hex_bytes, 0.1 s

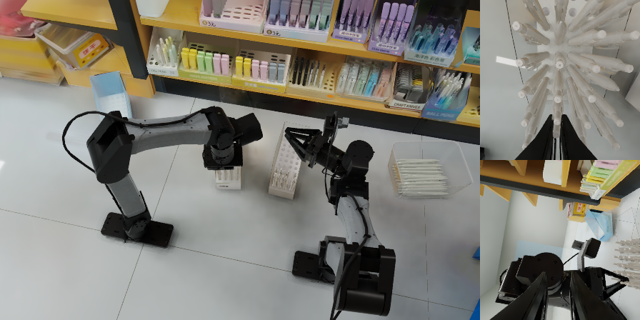R 127 819 599, -82 -7 57, 5 98 19, 23. L -45 974 602, 0 98 22, 100 -1 3, 8. Camera 1100, 0 84 54, 100 0 0

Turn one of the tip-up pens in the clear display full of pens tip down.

800800800800800800C0D7FF7FF7F47F68007FFC8A
